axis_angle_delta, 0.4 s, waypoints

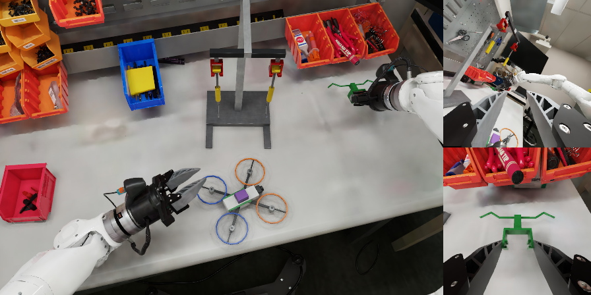R 600 -443 64, 60 7 -80, -2 -99 -10, 47. L 392 67 213, 23 -93 27, -88 -8 46, 34. Camera 85 87 916, 46 -10 -88, -22 -98 0

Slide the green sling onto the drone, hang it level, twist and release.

right position: -3.3 5.1 2.0; rotation: 0.70 -0.40 0.59 12.2; gripper: 0.3
left position: 0.0 0.0 0.0; rotation: 0.22 0.92 -0.31 0.1; gripper: 3.4
